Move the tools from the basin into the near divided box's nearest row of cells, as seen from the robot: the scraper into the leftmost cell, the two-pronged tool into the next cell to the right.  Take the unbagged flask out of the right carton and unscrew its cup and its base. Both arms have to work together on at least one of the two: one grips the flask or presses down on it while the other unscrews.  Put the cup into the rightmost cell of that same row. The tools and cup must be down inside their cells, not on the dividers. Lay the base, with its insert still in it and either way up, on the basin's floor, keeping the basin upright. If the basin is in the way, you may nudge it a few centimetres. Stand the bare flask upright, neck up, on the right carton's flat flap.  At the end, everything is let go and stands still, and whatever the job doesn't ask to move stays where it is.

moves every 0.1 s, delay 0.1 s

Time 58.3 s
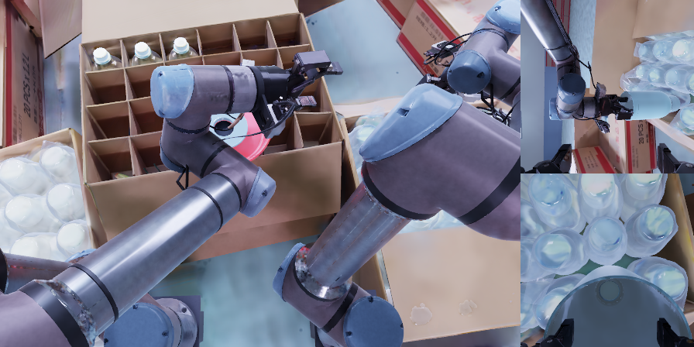C568 R623708385500600500401500510085 L535641353586538533464592486088

R494413496501500506500
R490416493501500512500
R487419491502500517500
R483427489503500523500
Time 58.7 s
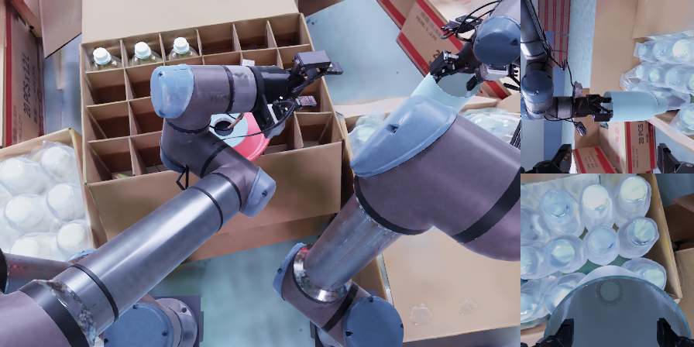C568 R622687385495600501401495510085 L535641353586538533464592486088

R480435487503500529500
R480449487504500533500 L502497503499500501500
R480459487504501536500 L504493506497501501500
R481472489504501538500 L508484513492502504500
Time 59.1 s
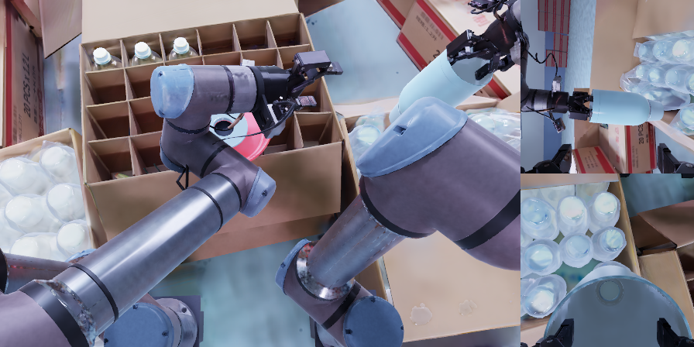C568 R617671382474597503404474510085 L536641353586538533464592486088

R483480490504501539500 L512476520488503506500
R484485491505501540500 L518466528483503509500
R484488491505500540500 L522458535479504511500
R485490492505501540500 L524452539476504512500
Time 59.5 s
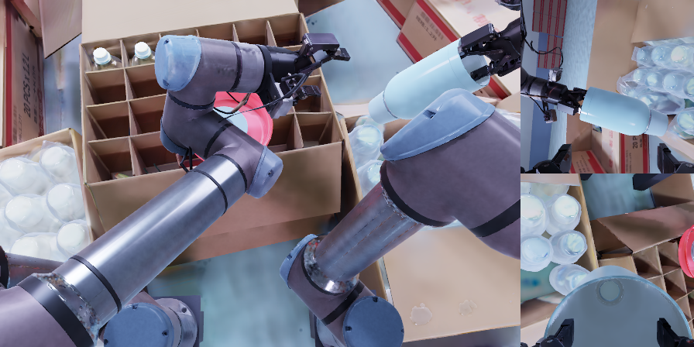C568 R613665379445583505417445509085 L538636357585545527460589479088

R486491492505501540500 L525449542474505513500
R487492493505501540500 L526447542473505513500
R489492494505501540500 L526446543472505513500
R490493495504501541500 L524449540474505512500
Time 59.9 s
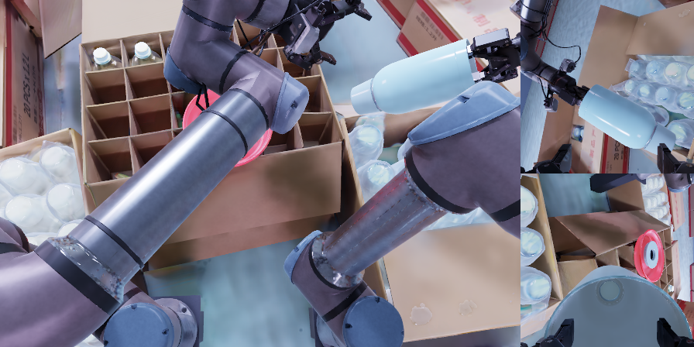C568 R609663377421561508440421506085 L545625367580558513450578463088

R492494495504501541500 L522453537476504511500
R493495496504501541500 L517463529481504509500
R495496496504501541500 L513472522485503507500
R496496497505501540500 L508482514490502505500
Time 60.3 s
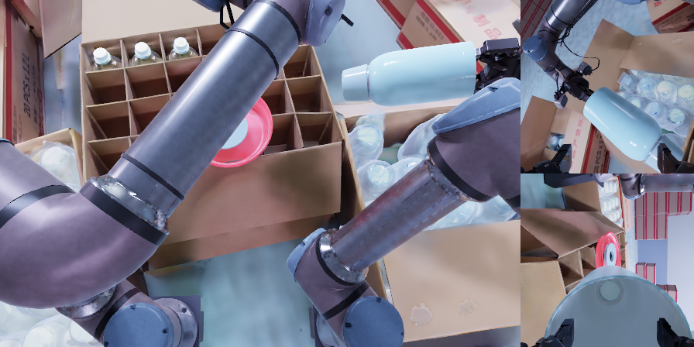C568 R607662376405531510469405503085 L550614376575566498442564451088

R496496497505501540500 L505489508494501503500
R496496497505501540500 L502494504497500501500
R497497497504501541500 L501497502
R498497498504501540500
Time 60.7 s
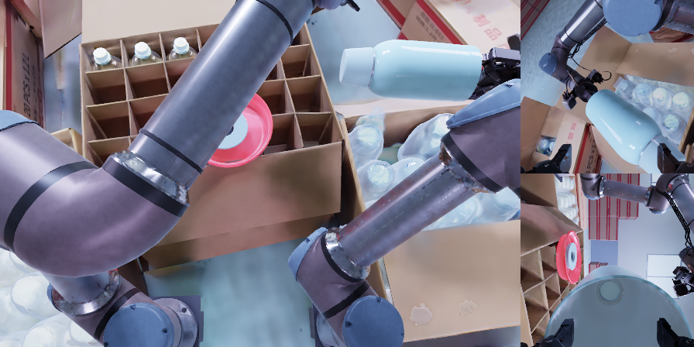C568 R605661375401498510502400499085 L552610379573568493439559447088

R498497498504500539500
R498497499504500537500
R499497499504500536500
R500498500503500533500
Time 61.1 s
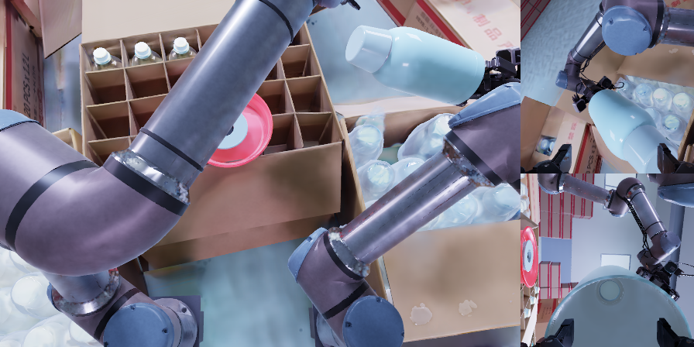C568 R604660374406466509533406496085 L552610379573568493439559447088

R501498500503501532500
R502499500502501528500
R502499501502501524500
R502500501501500519500
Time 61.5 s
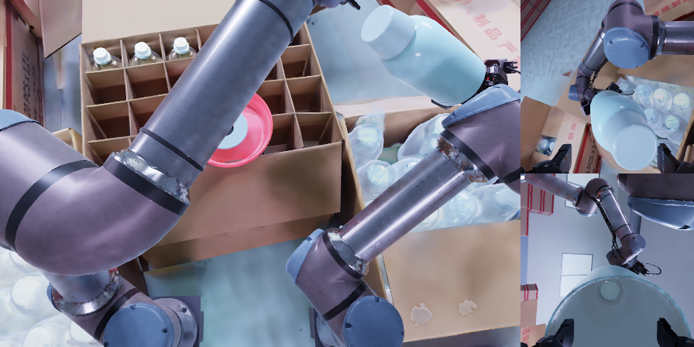C568 R604659374418443508556418493085 L552610379573568493439559447088

R502500501501500514500
R501501501500500509500
R501501501500500506500
R501501501499500504500
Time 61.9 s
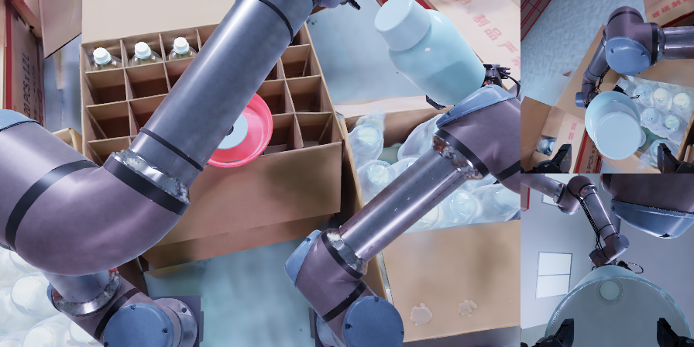C568 R605659374426434508566425492085 L552610379573568493439559447088

hold
hold
hold
hold
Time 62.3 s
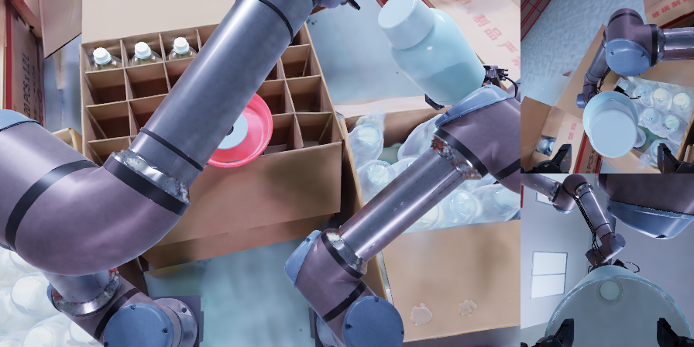C568 R605659374428432508568427493085 L552610379573568493439559447088

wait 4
L504504499
L507507499
L517517497
L526526496
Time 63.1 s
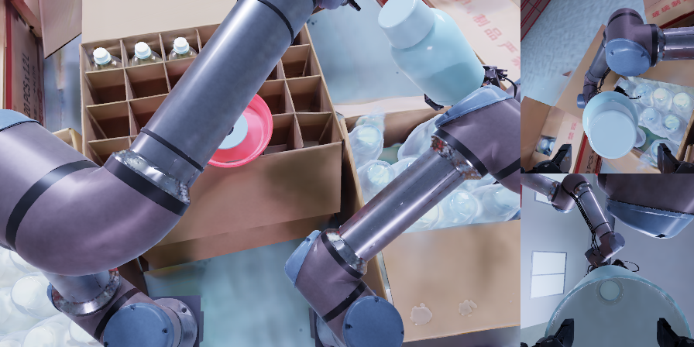C568 R605659374428431508568427493085 L552611379573568493439559447088

L532533495500499499500
L535537495
L534536496
L532533496
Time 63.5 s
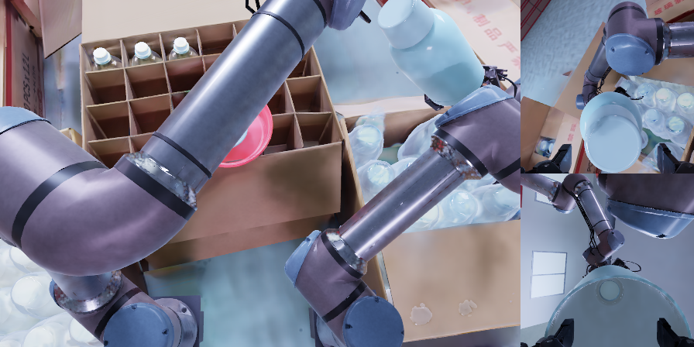C568 R605659374428431508568427493085 L559617378573568493440560447088

L530530497
L528528497
L526526498
L525525498
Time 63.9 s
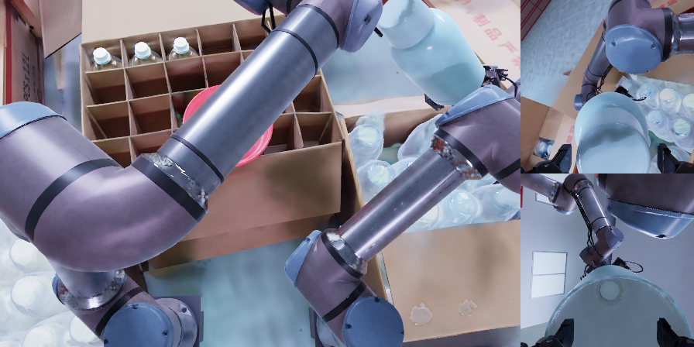C568 R605659374427432508568427493085 L566624377574567494440560447088

L521521498
L517517499
L512512499
L507509500
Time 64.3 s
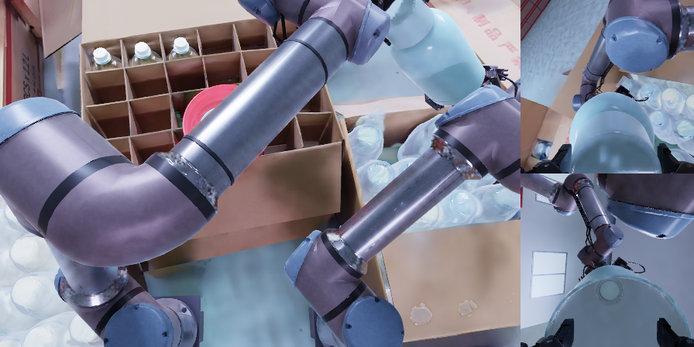C568 R605659374428432508568427493085 L571628377574567494440560447088

L504506500499500500482
L502504500499500500482
L501503500499500500482
L501502500
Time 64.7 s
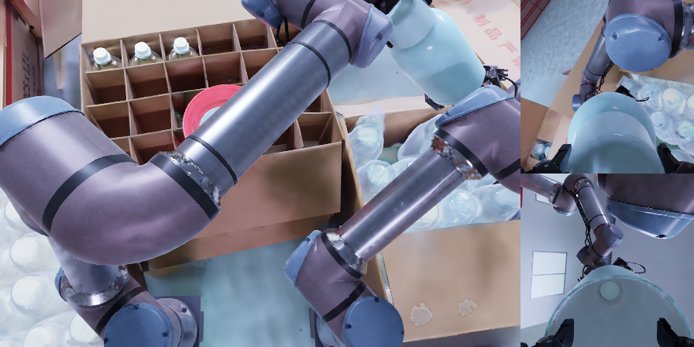C568 R605659374428432508568427493085 L572630377574567494441560447085

L501502500493494501488
L500502500487488502488
L500502500472475503488
L500502500460464504490
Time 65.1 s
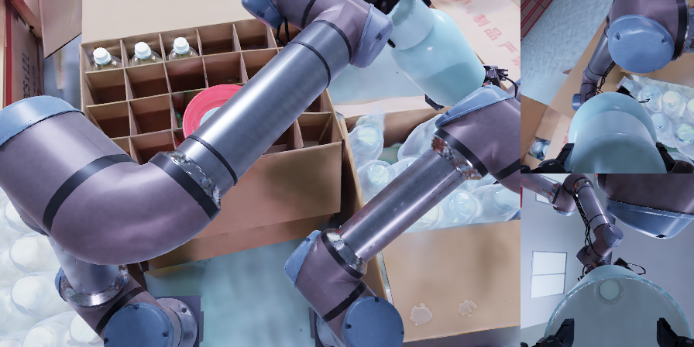C568 R605659374428431508568427493085 L572630377574567493443557441083

L500501500449454505490
L500501500442447506490
L500500500437443507490
L499500500435440507490
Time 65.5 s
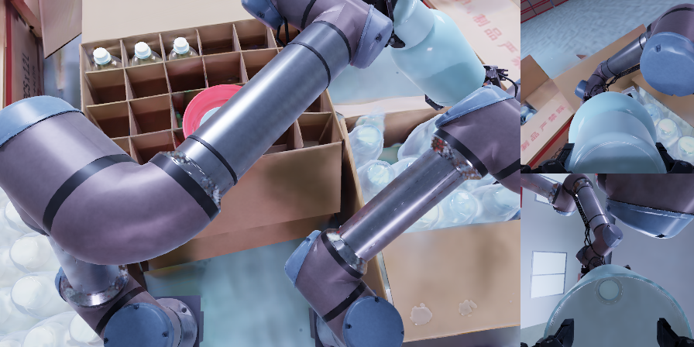C568 R605659374428431508568427493085 L572630377574567493468527409082

L499500501433439507490
L499500501432438507490
L499500501435440507490
L499500500438443506490
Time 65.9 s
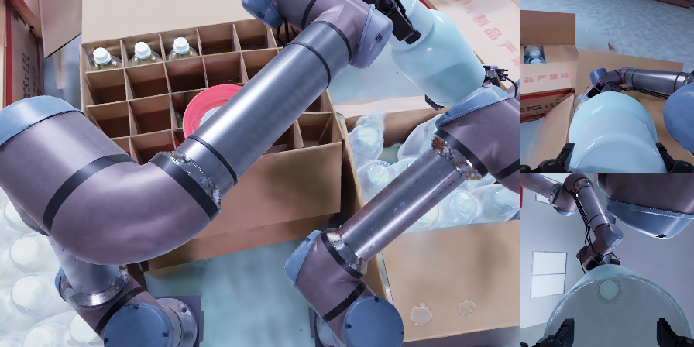C568 R605659374428432508568427493085 L572630377573568493513476404082

L499500500453457505490
L499500500468470503490
L500499500482483502490
L500499500491492501490
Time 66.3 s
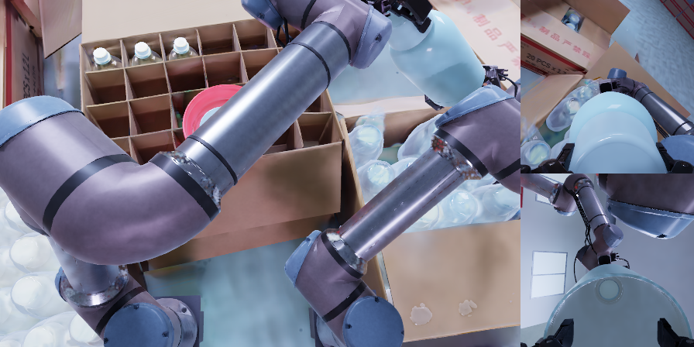C568 R605659374427432508568427493085 L572630377573568493547442433082

L500499500496496500490
hold
hold
hold
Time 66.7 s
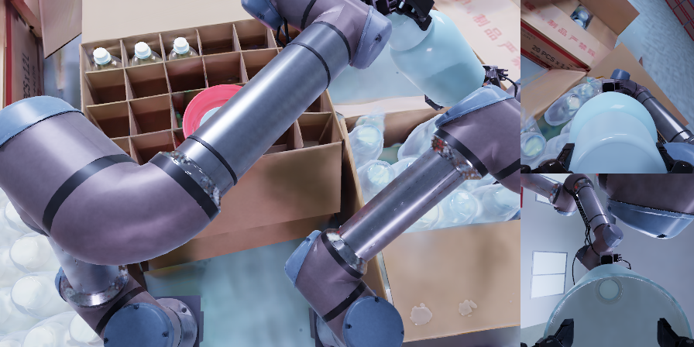C568 R605659374428432508568427493085 L572630377573567493551439440082

hold
hold
L499500500501501500514
L499500500500501500506
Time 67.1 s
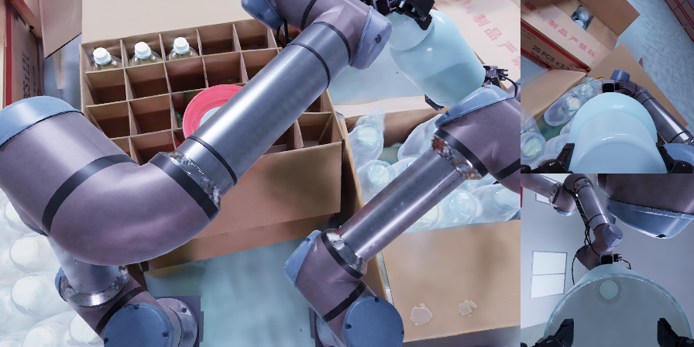C568 R605659374428432508568427493085 L572630377574567493551439440082

L499500500501501500506
L499500500501502500506
L500500500518516499505
L501501500534531497500
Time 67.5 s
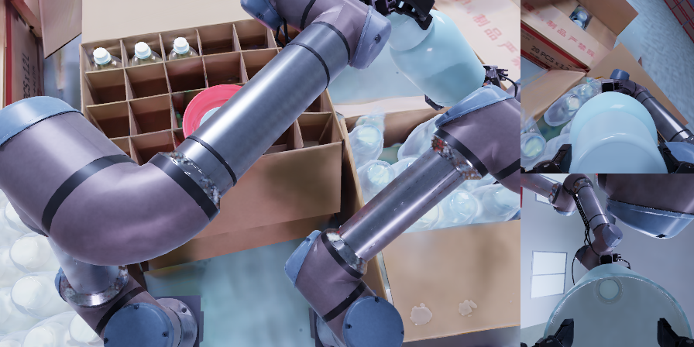C568 R605659374428432508568427493085 L572630377574567493550439438088

L502501500550545495500
L503502500560554494500
L503502500565559493500
L503502500567562493500
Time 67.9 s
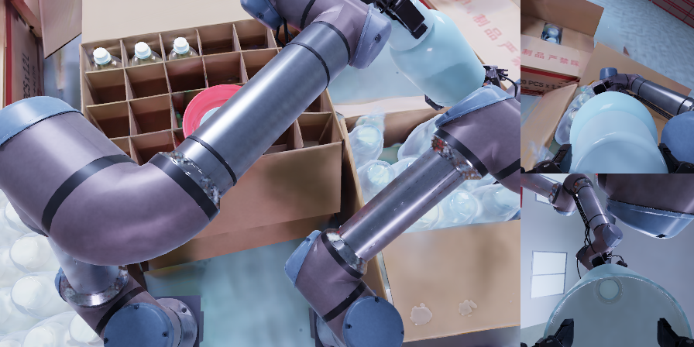C568 R605659374428432508568427493085 L572630377574567493523466409088

L503503500568563493500
L503504500570565493500
L504504500572566493500
L504504500574567493500
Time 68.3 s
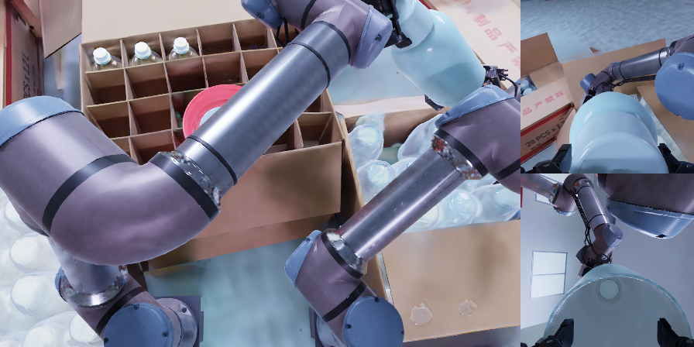C568 R605659374428432508568427493085 L572630377574567493476517404088

L503504500559554494477
L503503500544540496477
L502503501529526498477
L501503501516514499490
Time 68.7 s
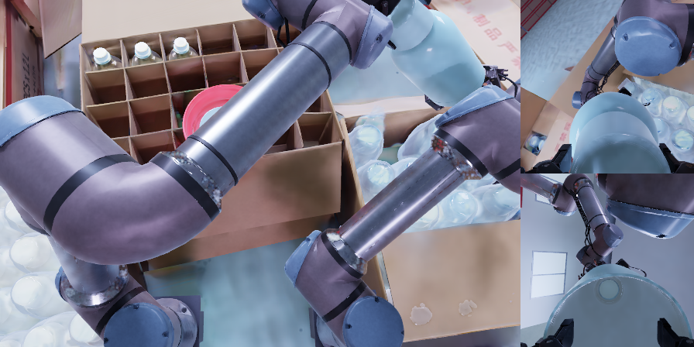C568 R605659374428432508568427493085 L573630377574567493443557441085

L501503501500501500482
L501503500489491501482
L502503500471474503482
L502503500456460505490
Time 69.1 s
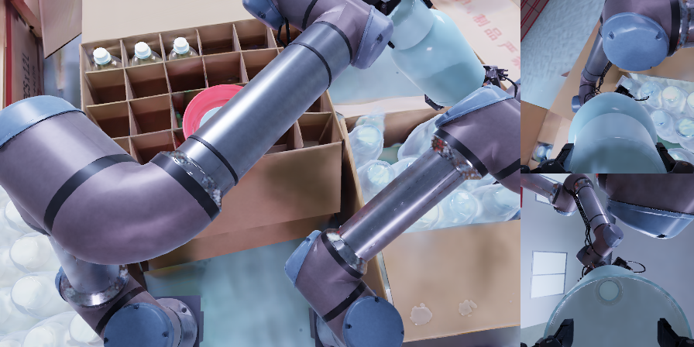C568 R605659374428432508568427493086 L573630377574567493440560447083

L502503501444449506490
L502503501436441507490
L502503501431437507490
L501503501428434508483
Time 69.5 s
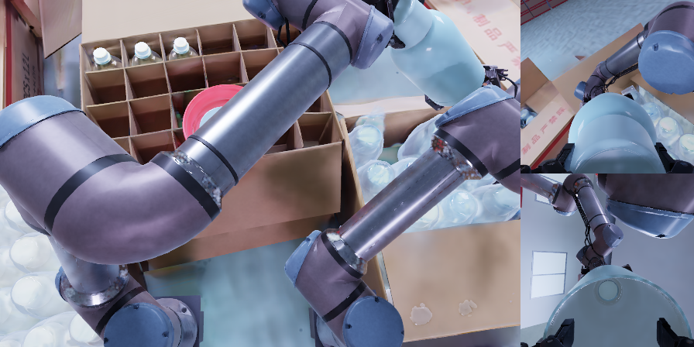C568 R605659374428432508568427493085 L573630377574567493465529411082

L500503501425431508483
L499502500422429508484
L499502500424430508490
L499501500426432508490
